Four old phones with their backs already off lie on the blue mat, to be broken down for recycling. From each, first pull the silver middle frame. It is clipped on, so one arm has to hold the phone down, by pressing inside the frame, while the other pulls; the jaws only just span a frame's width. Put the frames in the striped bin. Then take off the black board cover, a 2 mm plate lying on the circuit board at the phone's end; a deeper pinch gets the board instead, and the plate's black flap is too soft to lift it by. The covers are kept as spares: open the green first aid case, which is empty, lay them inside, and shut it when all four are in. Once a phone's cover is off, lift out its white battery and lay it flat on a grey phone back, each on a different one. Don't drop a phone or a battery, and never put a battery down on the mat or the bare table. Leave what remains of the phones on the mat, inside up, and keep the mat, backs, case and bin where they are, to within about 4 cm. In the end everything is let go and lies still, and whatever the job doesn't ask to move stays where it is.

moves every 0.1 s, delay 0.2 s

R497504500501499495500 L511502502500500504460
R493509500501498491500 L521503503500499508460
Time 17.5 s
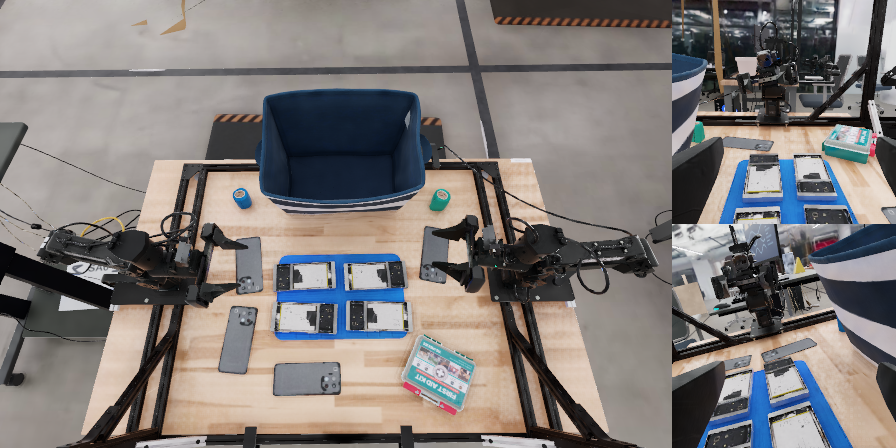C566 R555683321401504515516522596080 L451675309600493495495498400080

R488516499502495484500 L538506506500499513460
R485522498503493478500 L550511507500498518460
R483527498504492473500 L558518508500498522464
R483530498505491470500 L561527509500497524481
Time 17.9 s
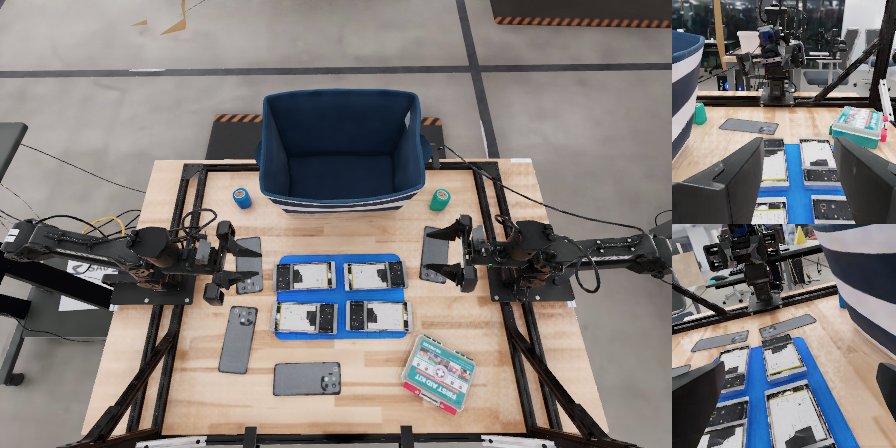C566 R551689321403524509514518597080 L465679311599511496497497400019

R484532498505490469500 L559534510500498525500
R485533498504490469500 L556539508500498525500
R487533498504491470500 L551542508500498524500
R487531499505491471500 L549544507500498524500
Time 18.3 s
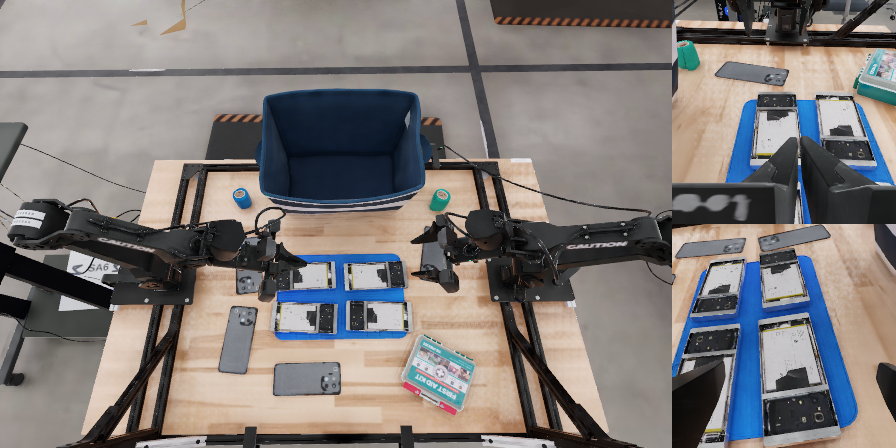C566 R545703320423563501507507600080 L489693314589546500501497400000

R490528499504493475500 L541542507500498521500
R492523499503494479500 L535537506500498518500
R495516500502496485500 L524528504500498513500
R496511501502497489500 L517519503501499509500
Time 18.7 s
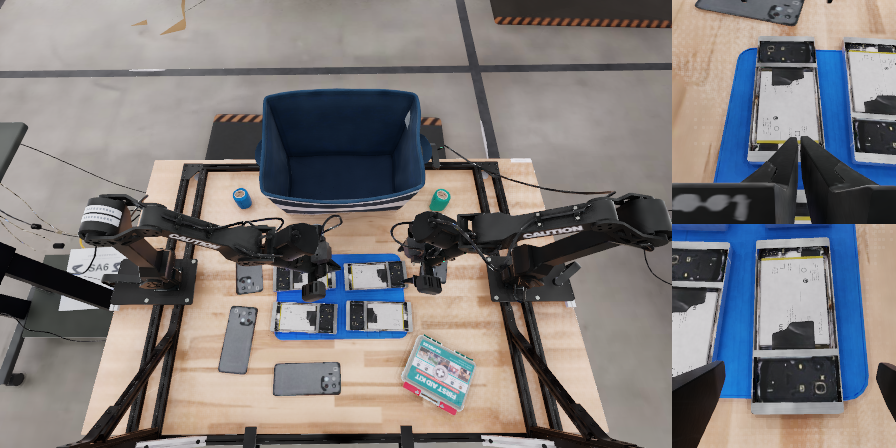C566 R541713319450586497498502600080 L505710317571570502504498400000

R498506500501498495500 L508510502501499504500
R499502500 L503503500
hold
hold
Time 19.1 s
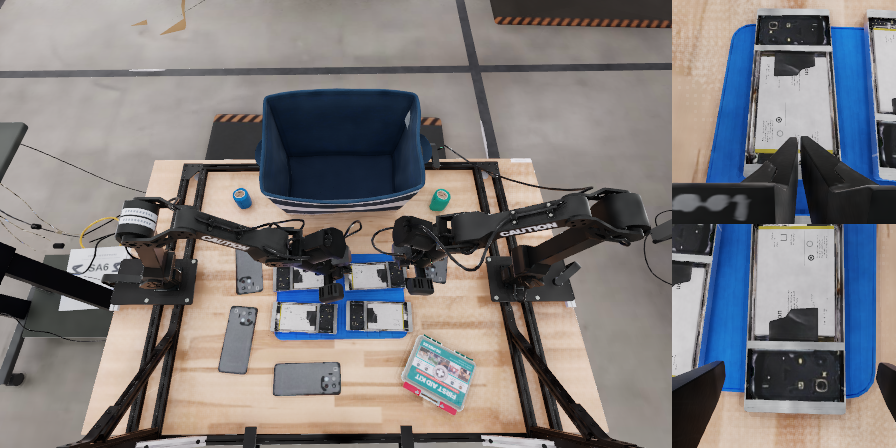C566 R540716320458591497495501600080 L509715317566575504506500400000

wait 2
R497509500 L505509502500501501500
R493517499 L509517501
R491522498500500499500 L513523502
R489524498 L516524501500501501500
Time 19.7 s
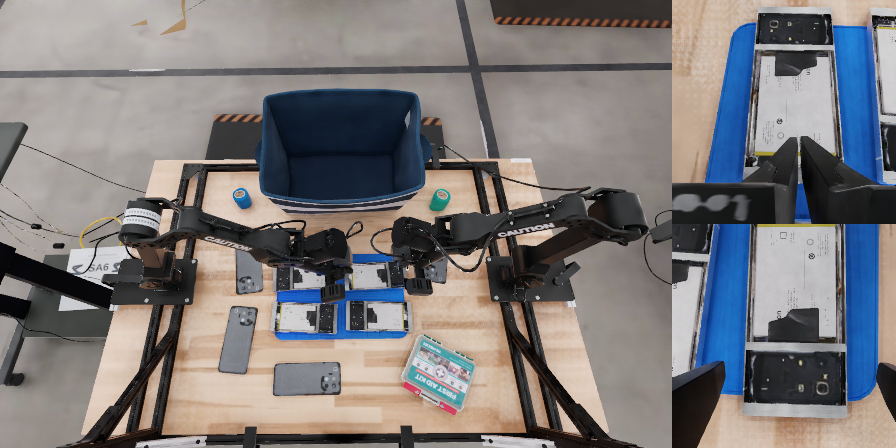C566 R539720319458591497494501600080 L511718318565576503506500400000

R491519499 L514519501
R493513500 L512513501
R495510500 L510510501
R495508500 L508509500
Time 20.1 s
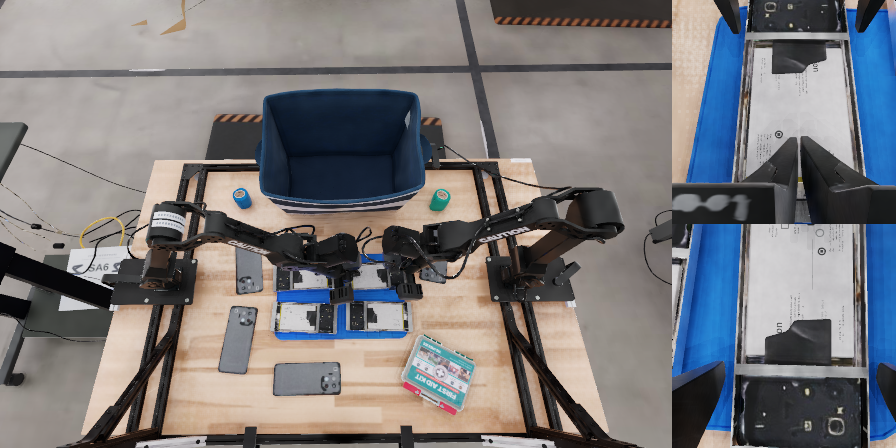C566 R536727319459591497494501600080 L516726318564577503505500400000

R497504500500501500483 L502511500
R499501500501501500483 L497513500
R499499500500500500489 L495513499
R500500500500500500489 L494513499
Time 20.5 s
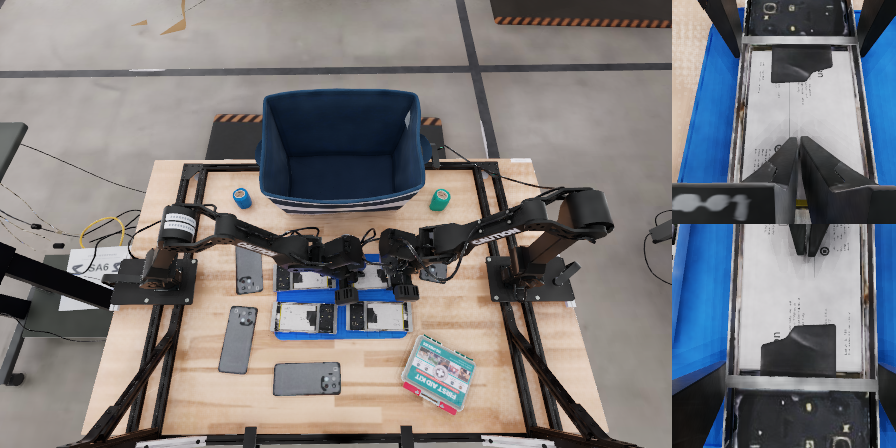C566 R535729319459591497495501600075 L519729318566575503505500400000

R500499500500500500489 L494511500
R500497500 L494510500
R499495500 L494511500500500503500
R499493500 L494510499500500503500
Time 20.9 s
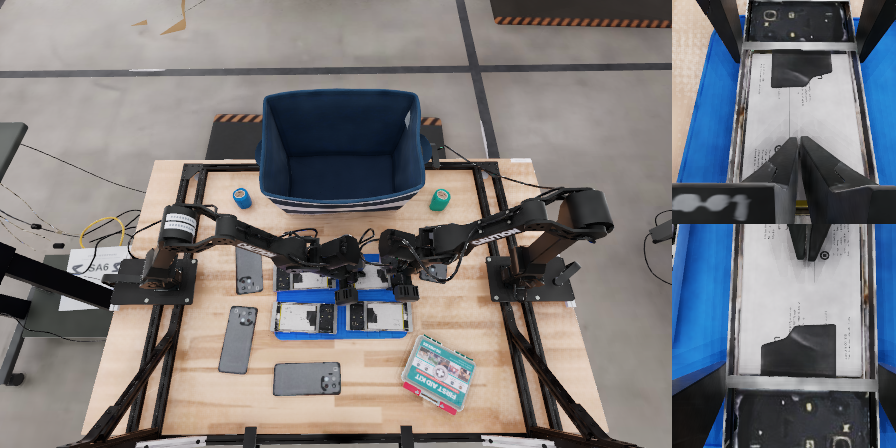C566 R535729319459591497495501600075 L519729318568573503505500400000

R500492500 L494510499500500503500
R500491500 L494510500499500503500
R499494500 L494511500500501503500
R500498500 L494510500500500503500
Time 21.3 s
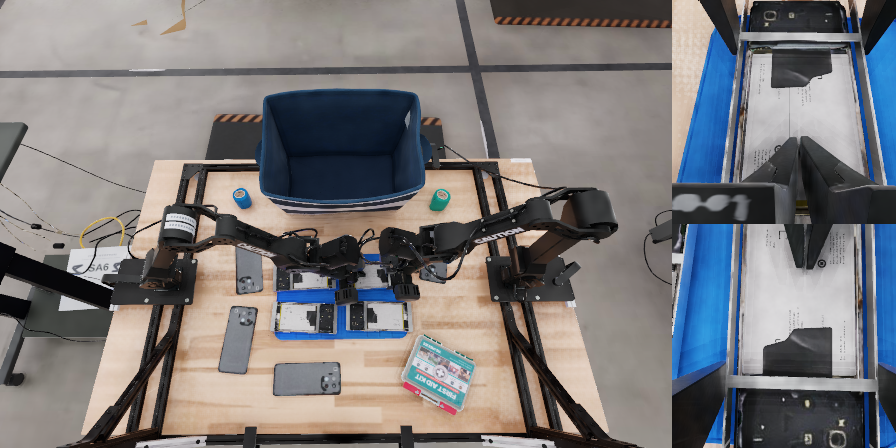C566 R535726319459591497495501600075 L519729318568573503505500400000

L494510499500500503500
L495509500500500503500
L494510499500500503500
L494510499500500503500
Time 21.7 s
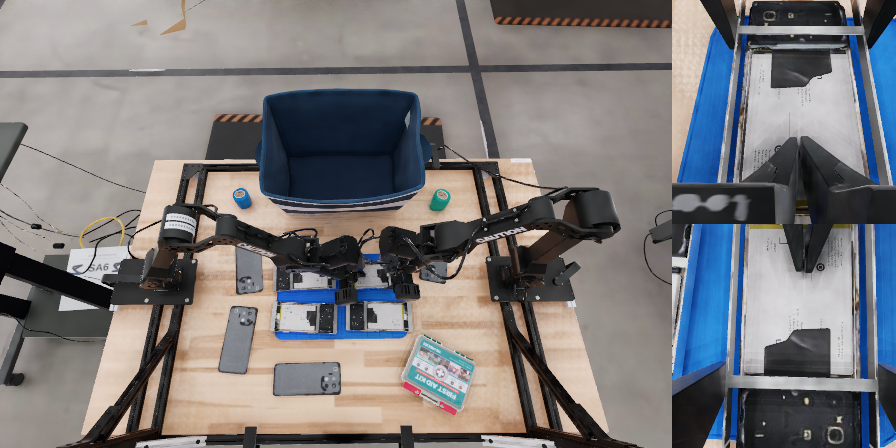C566 R535726319459591497495501600075 L519729318568573503504500400000

L494510499500500503500
L494509500499500503500
L494509500499500503500
L498499500500500503500
L501489500500500504500
L494484499500500503500
L487480499
R502489500 L475471496
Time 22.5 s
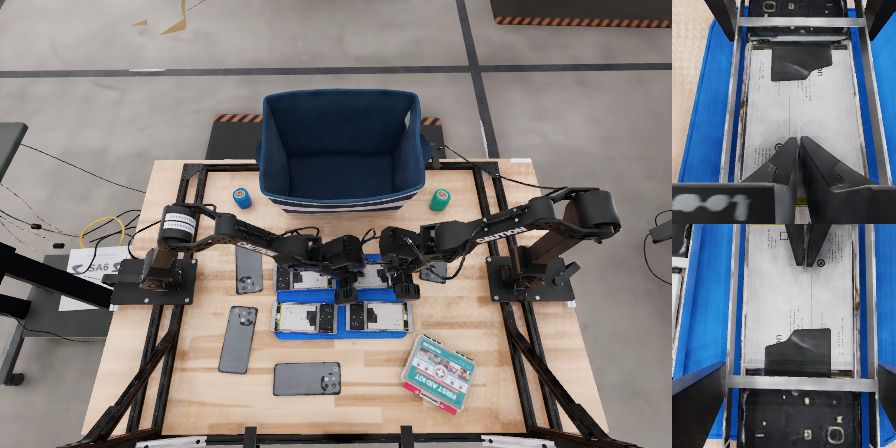C566 R535726319459591497495501600075 L517727318564577502504500400000

R506480498501500500490 L464465493
R519469494504502497490 L452471482500502500500
R531464490507503494490 L445481474500503500500
R542459491513504493490 L442494468500503500500
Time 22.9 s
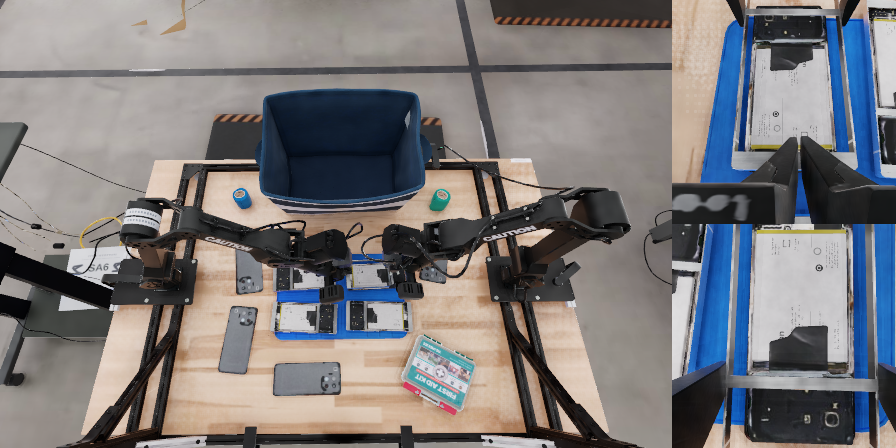C566 R537719318460591500495498600075 L505714315565576502504500400000

R549459494518505493490 L442499468499502499500
R533452503519504497490 L442508468499503500500
R519445511517503500490 L444512469
R498440517511502502490 L451514473500502500500
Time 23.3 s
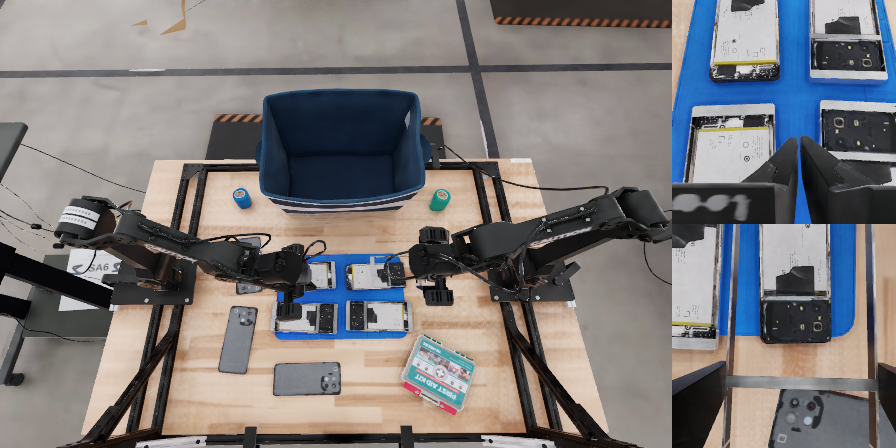C566 R554701315469592522500476597075 L481713302565576499499499400000

R487440519507502503490 L458514477500502499500
R477443524502501503490 L470511484
R474447526500499503490 L479508488
R471451533499500504490 L491503495
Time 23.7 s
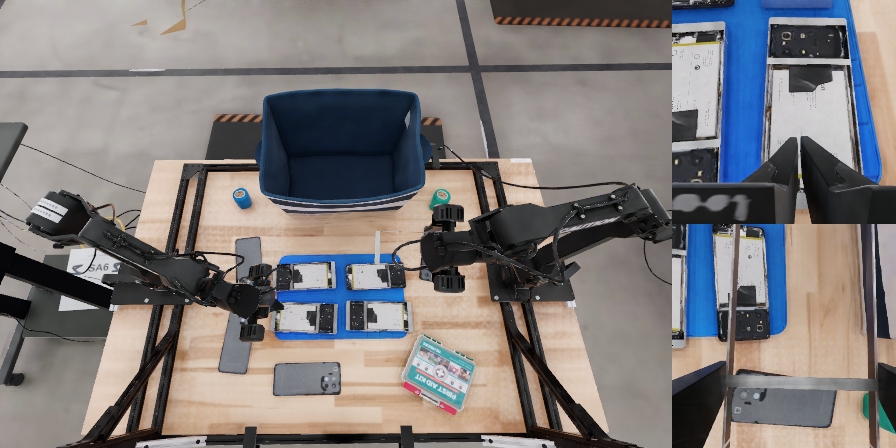C566 R550677323466588533503466594075 L464718292565576497496500400000

R470455536499500503490 L497501498
R469463544499500503490
R469469548499499504490
R469483553498499503490
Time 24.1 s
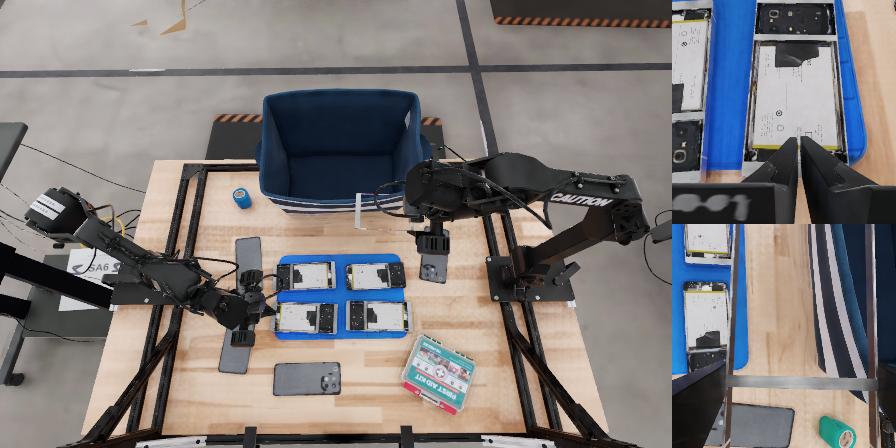C566 R537659338462587531505469595075 L461718291565576497497499400000

R469492555498499502490
R470510555496500500490
R470522552495501499490
R473536547494502498490
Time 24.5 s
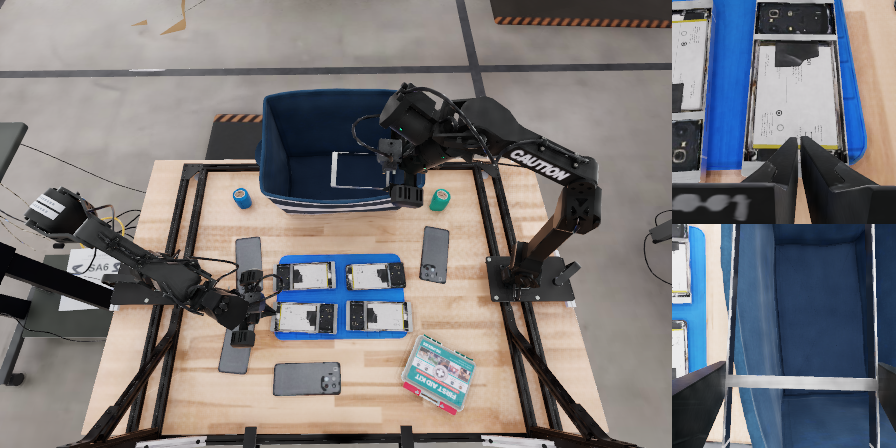C566 R525656360459587527505473596075 L461718291565576497497499400000

R475544542494502497490
R477551534493502497490
R478555530493502497490
R480557525494502497490
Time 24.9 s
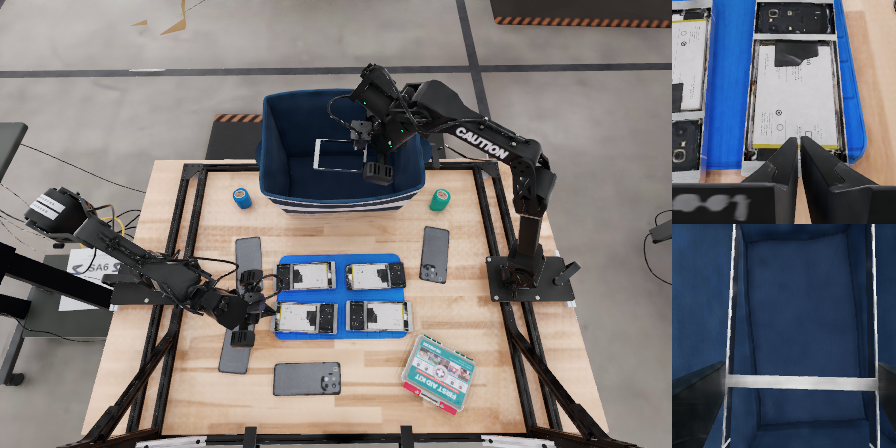C566 R515674377463591520508482598075 L461718291565576497497499400000

R481559522494502496490
R482560518494502497490
R483561516495502497490
R486553512497502498490
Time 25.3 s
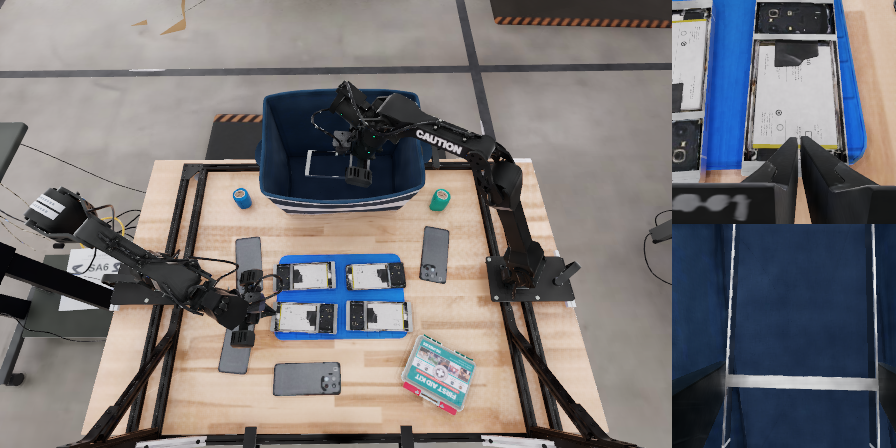C566 R508698386468594512510490599075 L461718291565576497497499400000

R488546509498502498490
R491534506
R492527505499501499490
R496514503
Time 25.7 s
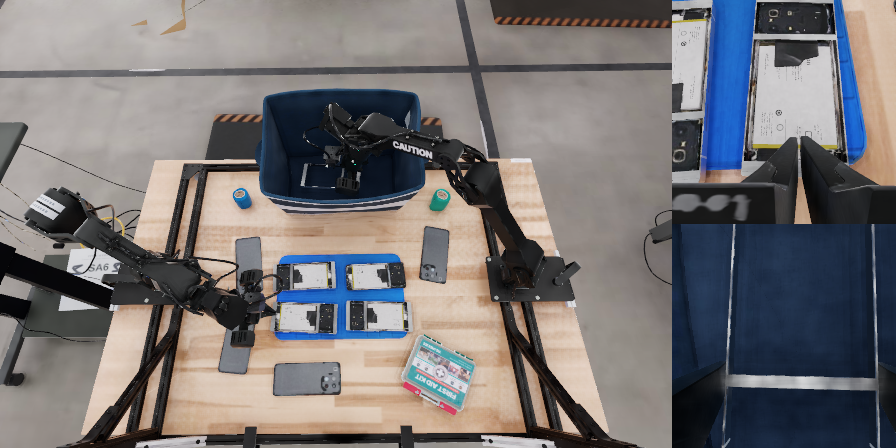C566 R504718389471595510512493599075 L461718291565576497497499400000

R499505501
hold
hold
R500501500500500500514
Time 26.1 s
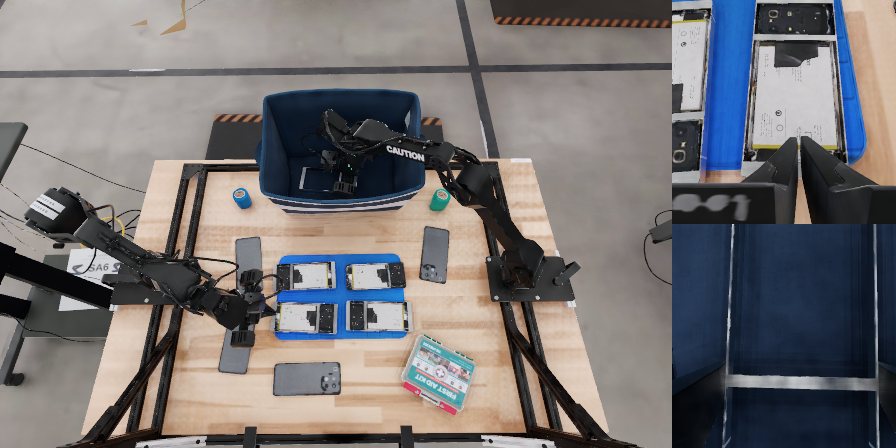C566 R503721390471595510513494599075 L461718291565576497497499400000

R500501500500500500506
hold
hold
R500490500
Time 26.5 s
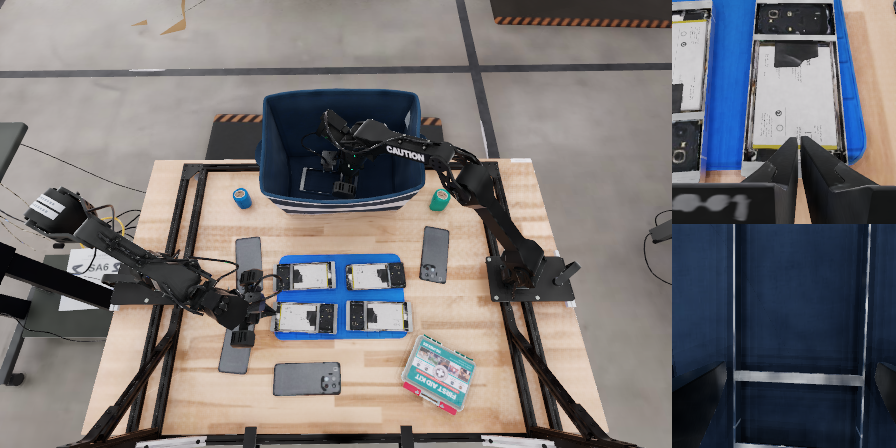C566 R503721390471595510513494599079 L461718291565576497497499400000

R499479500
R500460496500500504500
R501448492500500506500
R503439485500500508500
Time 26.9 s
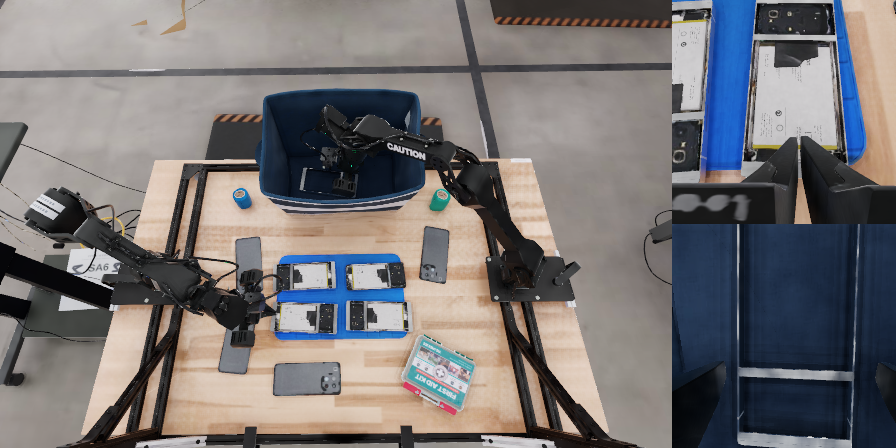C566 R503714390471595510513494599079 L461718291565576497497499400000

R504435480500500508500
R505438473500500508500
R506439469500500509500
R506445463500499509500
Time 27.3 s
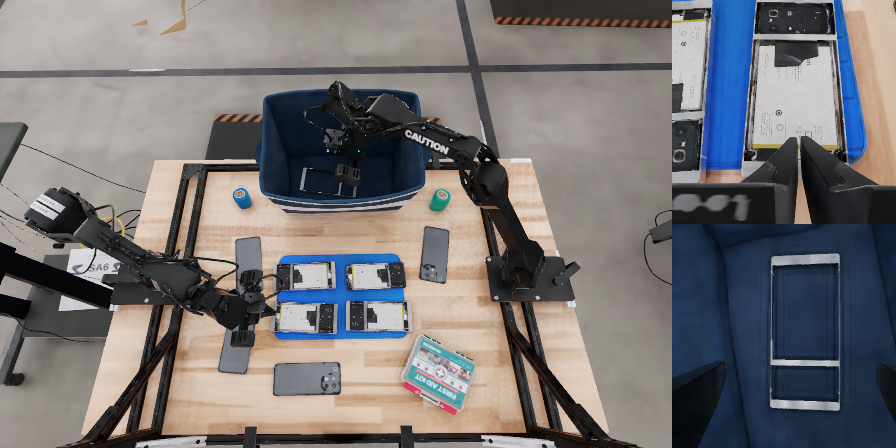C566 R504688383460591510514495599079 L461718291565576497497499400000

R505449457500499509500
R503457449501498507500
R501464443500497506500
R499477438500498505500
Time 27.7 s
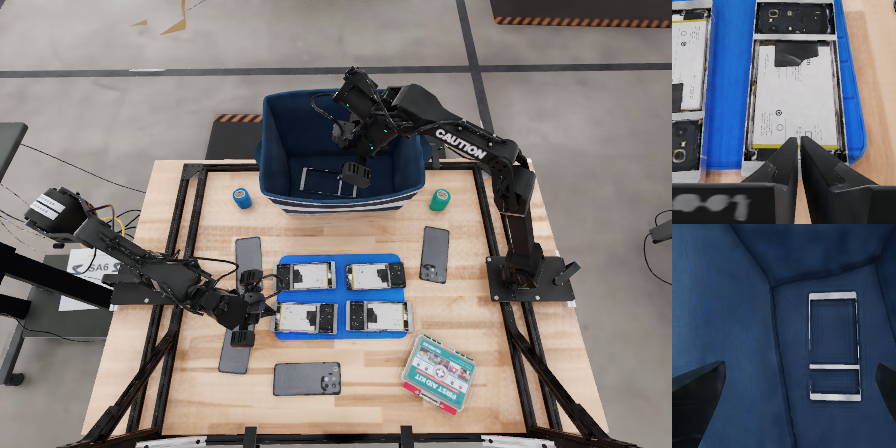C566 R505667366449586510513497599079 L461718291565576497497499400000

R497486436500498504500
R492501434499497502500
R490512437499497500500
R488527442498498499500
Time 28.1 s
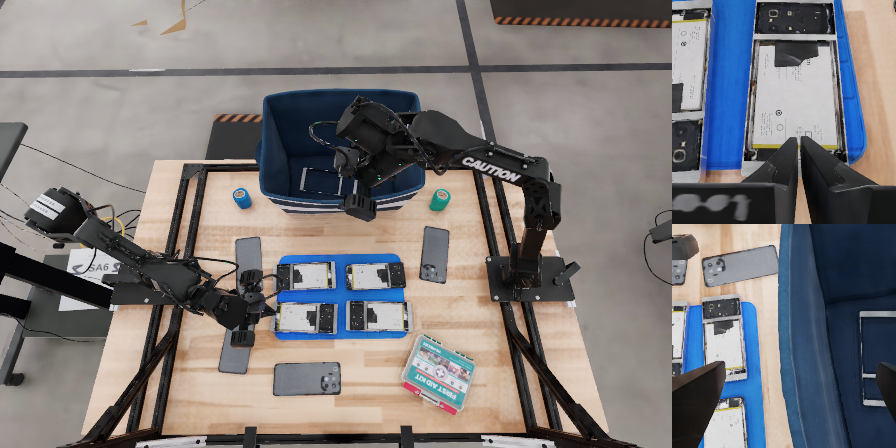C566 R503661340445583508509496599079 L461718291565576497497499400000

R487535447498498498500
R488543452499498497500
R489548456499499496500
R490553459499499495500
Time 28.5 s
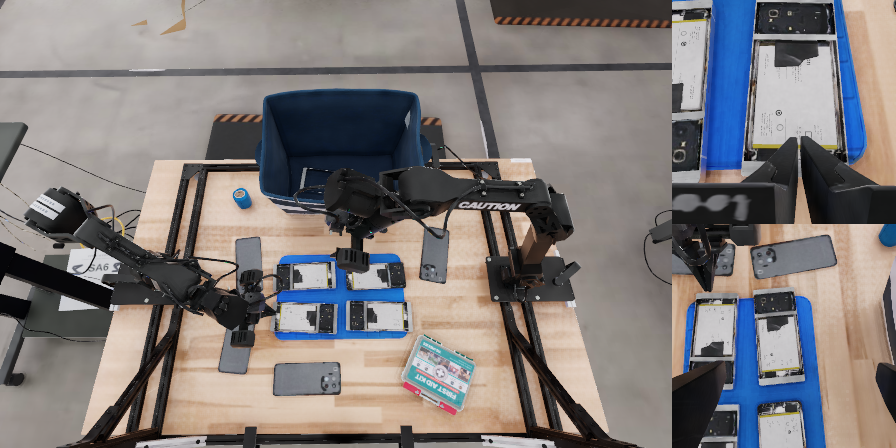C566 R499674318448585505506498600079 L461718291565576497497499400000

R490555461498499495500
R491555465498499495500
R492556466499499495500
R493549471499499496500
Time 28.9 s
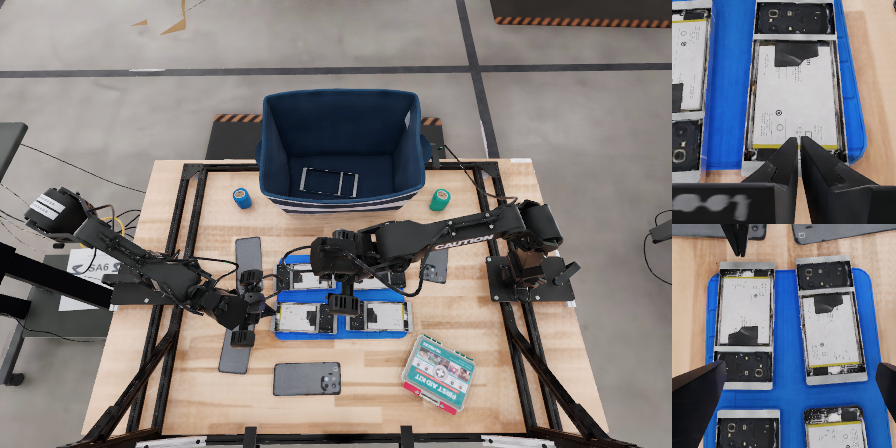C566 R495697302454589503505499600079 L461718291565576497497499400000

R494542475499499497500
R494530483
R496523487499500498500
R498511494
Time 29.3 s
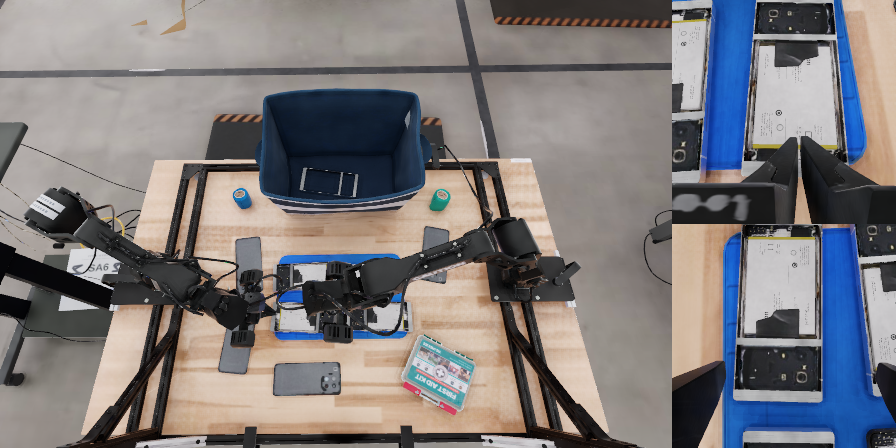C566 R493714292458591502503500600079 L461718291565576497497499400000

R499503499
hold
hold
hold
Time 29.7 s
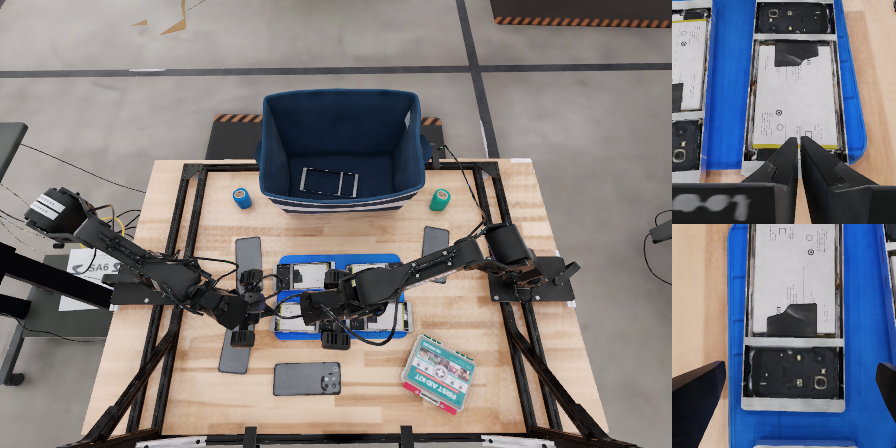C566 R493717291459591502504500600079 L461718291565576497497499400000

hold
R496508500 L506505500500501500500
R491515498 L511511500
R489521498 L516516500500501501500
R488522499500501501500 L516518498
R491519499 L514514499
R493514499 L510511499
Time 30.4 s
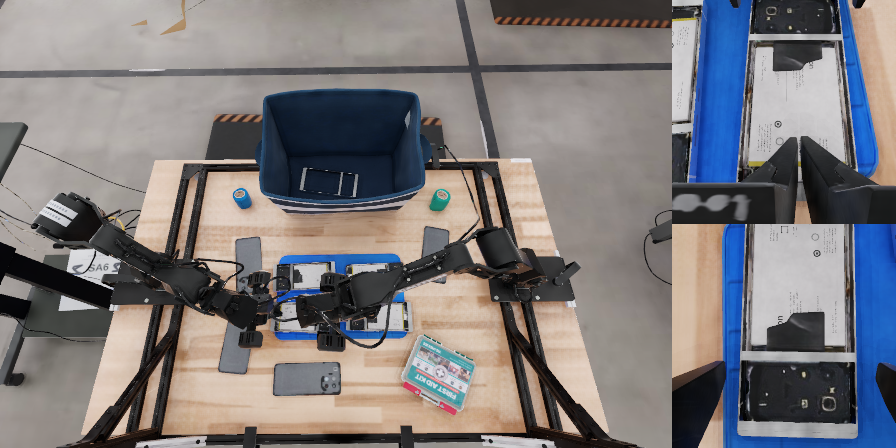C566 R489724290459591502504500600079 L467724291564576497496499400000

R495510501 L508509500
R495508501 L507508500
R498505500500500500484 L503507500
R499502500500500500484 L499507500
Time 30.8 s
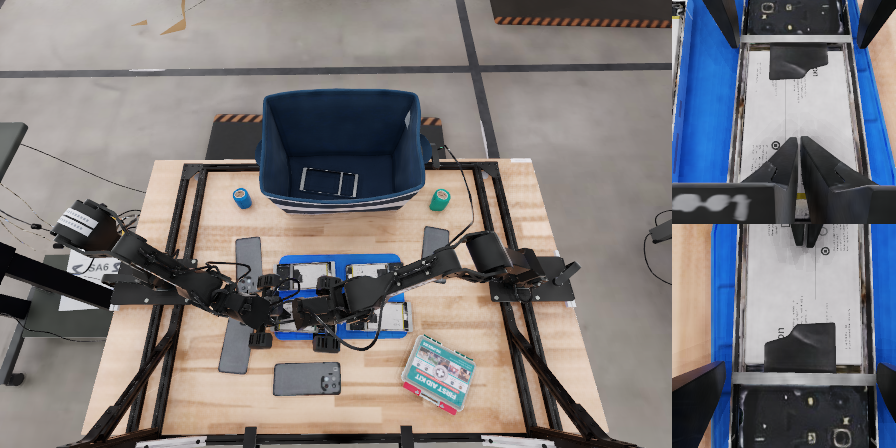C566 R487729290459591502505500600079 L470728291564576496495499400000

R500500500500500500489 L497507500
R500500500500500500489 L496507501
R500500500500500500489 L496506501
R500498500 L496505501
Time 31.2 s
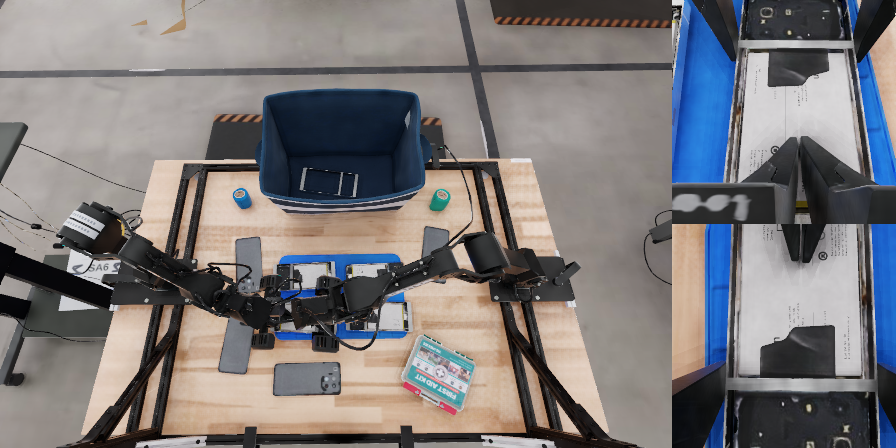C566 R487729290459591502505500600075 L471728291567574496496499400000

R500496500 L496505501
R500493500 L496505501
R500491500 L496505501
R500489500 L496505501
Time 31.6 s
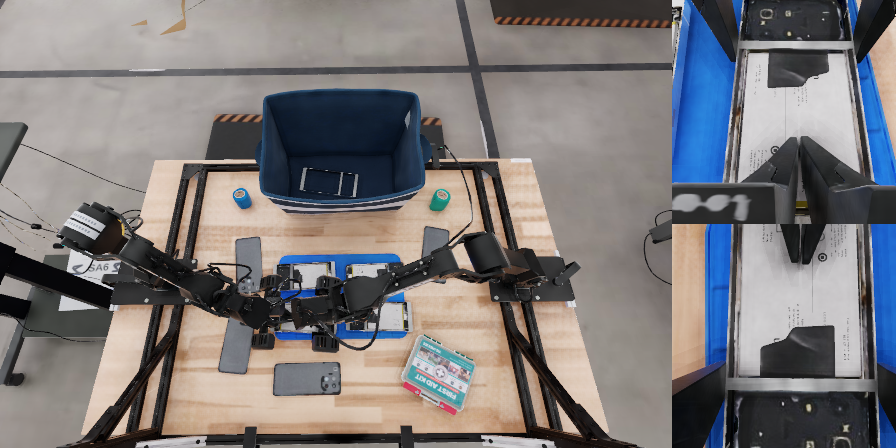C566 R487729290459591502505500600075 L471729291567574496496499400000

R500493500 L496505501
R500498500 L496505501
L496505501
L496505501
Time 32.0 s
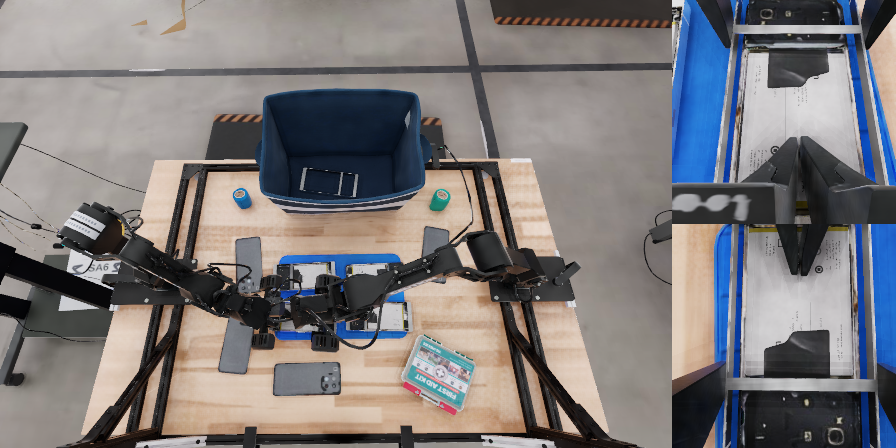C566 R487726290458591502505500600075 L471729291567574496496499400000

L496505501
L496505501
L496505501
L496505501
L497504501
L496505501
L498498501
L499492501
L493485501
L487479501
R503489500 L480472501
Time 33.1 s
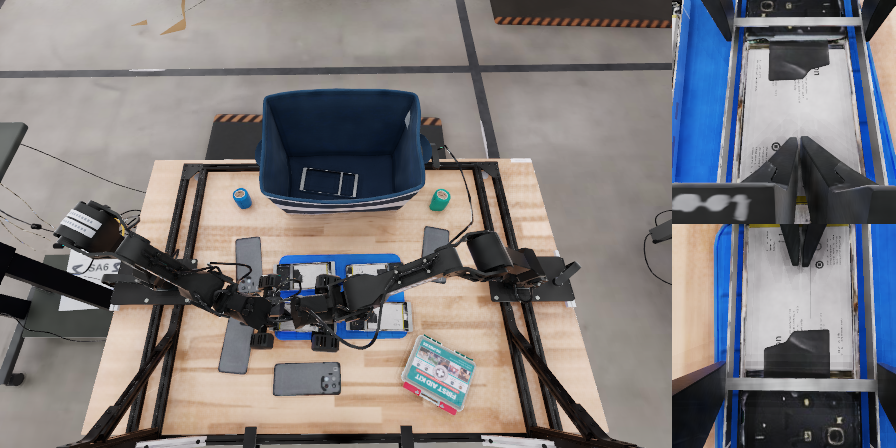C566 R487726290459591502505500600075 L470726291564576496495499400000

R507481500501500499490 L476468501
R522470501503500496490 L477470502
R534464503504501493490 L480472502
R546465511507501491490 L486479501
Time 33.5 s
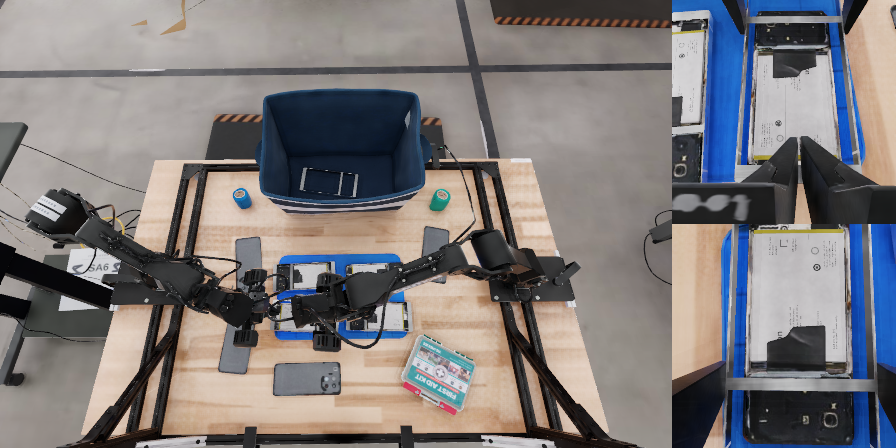C566 R490719290460592503504499600075 L461714291564576496495500400000

R552468518510501490490 L489484500
R548465527510501491490 L494493500
R541461533509500493490 L499498500
R526455539506500498490
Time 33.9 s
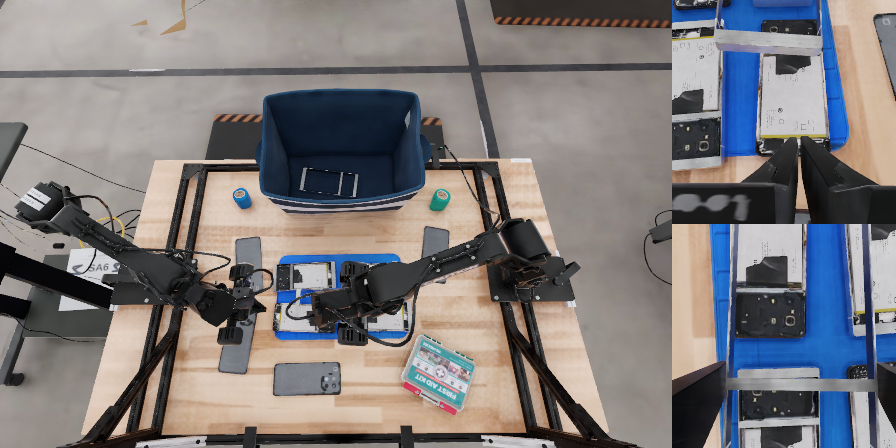C566 R509704296473595514505487599075 L457708291564576496495500400000

R515452541504499502490
R506449542502499505490
R503449542501499506490
R502450543501499508490
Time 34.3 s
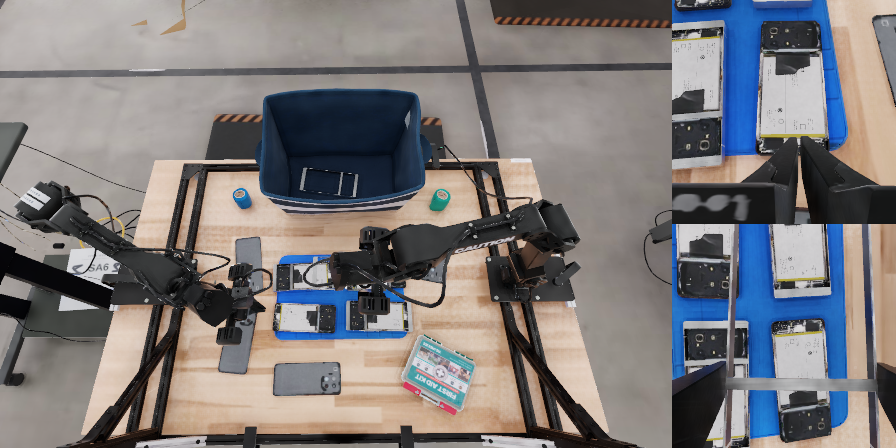C566 R516685312471594520504481598075 L457707291565576496495499400000

R501451544501498509490
R500455548502498509490
R501458550502499509490
R499468555502500507490
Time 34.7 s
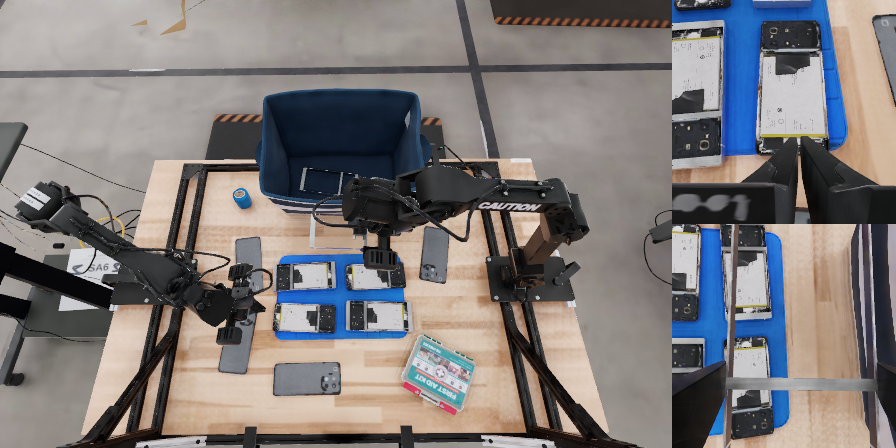C566 R515665331460590520505480598075 L457708291564576496495499400000

R497477559502500506490
R492498560501500502490
R488516558499501499490
R486533553496502497490
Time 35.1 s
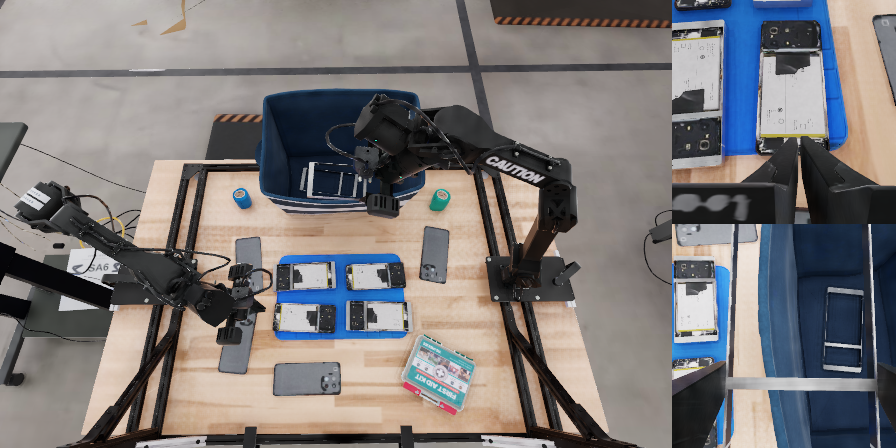C566 R514656354453585521507479598075 L457708291564576496495499400000

R486542547495502496490
R486549541495502495490
R487552537495502495490
R489555532495502495490
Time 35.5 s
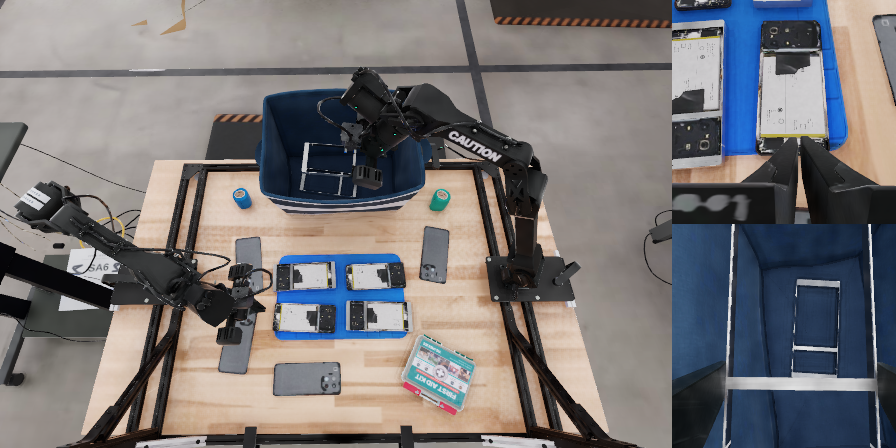C566 R509673374458589517509485599075 L457708291564576496495499400000

R489557528495502495490
R490560524495502495490
R491560520496502495490
R493553515497501496490
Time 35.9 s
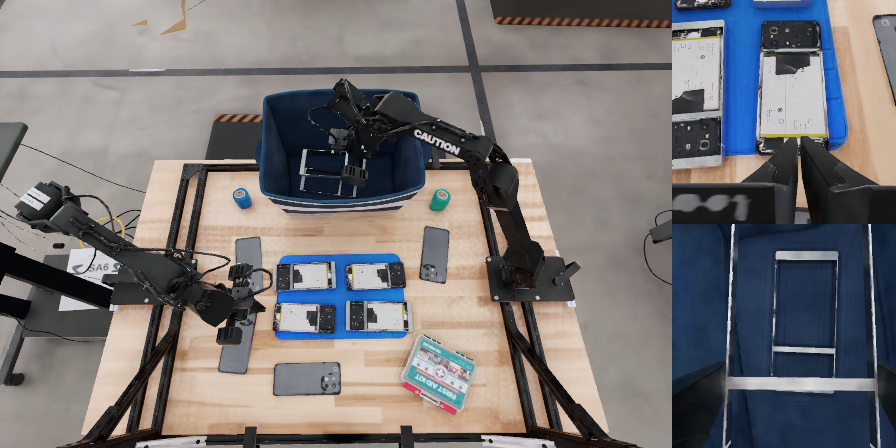C566 R506696385465593511512492599075 L457708291564576496495499400000

R493546510498501496490
R494535506499501497490
R495527504
R497515502
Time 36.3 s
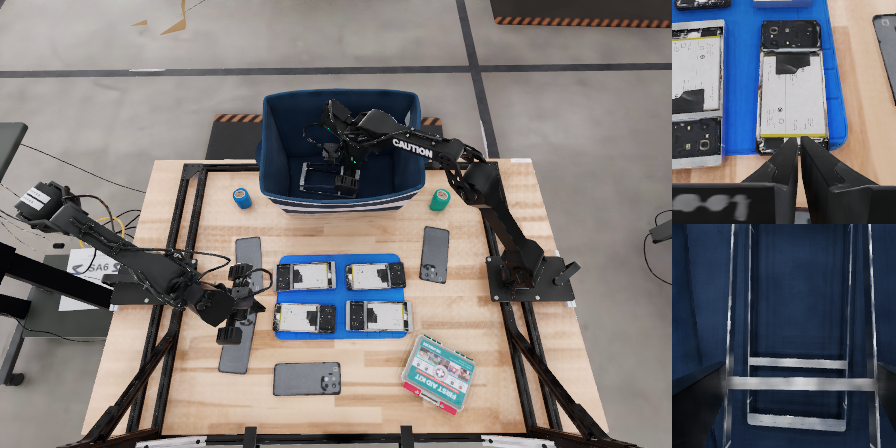C566 R503716389471595509512495599075 L457708291564576496495500400000

R499505501
R501502500
hold
hold
